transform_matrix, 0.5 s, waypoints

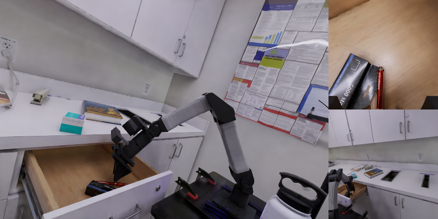R 384 293 -118, 29 48 -83, 85 -52 0, 41. Camera -37 708 259, 59 -80 -12, -74 -59 31
matrix: 0.434 0.854 0.288 0.384 0.707 -0.521 0.479 0.293 0.559 -0.004 -0.829 -0.118; gripper: 0.041

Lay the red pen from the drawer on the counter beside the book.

matrix: 0.455 0.838 0.300 0.383 0.694 -0.545 0.471 0.300 0.558 -0.006 -0.830 -0.141
